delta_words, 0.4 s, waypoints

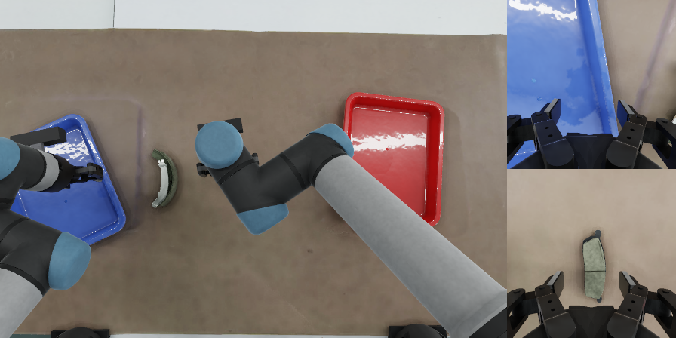R -50 790 113, 1 100 0, 98 -1 17, 66. L -393 753 82, 0 100 0, 98 1 22, 66. Camera 849, 1 99 14, 100 -1 0

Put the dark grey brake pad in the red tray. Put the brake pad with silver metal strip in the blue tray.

R right 4 up 2 tipaway 0 close 1 L right 0 open 1
